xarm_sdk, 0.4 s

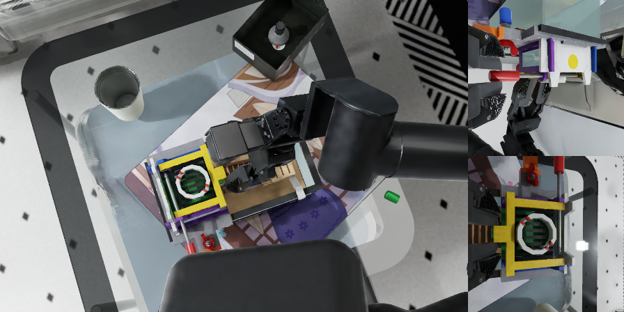R 313 -36 184, 0 49 -87, 100 0 1, 22. L 180 74 176, 70 -72 0, 1 1 100, 15. Camera 130 16 1174, 20 -7 -98, -33 -94 0
right.set_servo_cartesian([312.8, -35.6, 184.3, 179.7, -29.6, 90.2])
right.set_gripper_position(223)
left.set_servo_cartesian([180.0, 74.3, 175.9, 90.2, 0.7, 44.2])
left.set_gripper_position(152)

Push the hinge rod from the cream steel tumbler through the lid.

right.set_servo_cartesian([313.0, -35.6, 184.4, 179.7, -29.7, 90.2])
right.set_gripper_position(0)
left.set_servo_cartesian([193.4, 75.5, 175.8, 90.1, 0.5, 44.3])
left.set_gripper_position(0)
